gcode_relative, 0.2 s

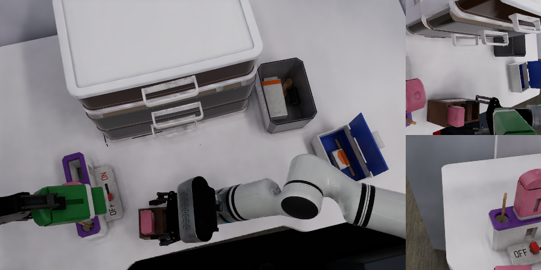R 250 95 131, 9 70 -71, 99 -13 0, 60. L 279 231 336, -1 -71 -71, -1 -71 71, 33. Camera 159 27 978, 27 -6 -96, -21 -98 0

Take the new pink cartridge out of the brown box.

T1 G91 G1 X1.3 Y8.4 Z-8.4 A0.0 B0.0 C0.0 S60.2
T2 G91 G1 X0.0 Y0.0 Z0.0 A0.0 B0.0 C0.0 S0.0
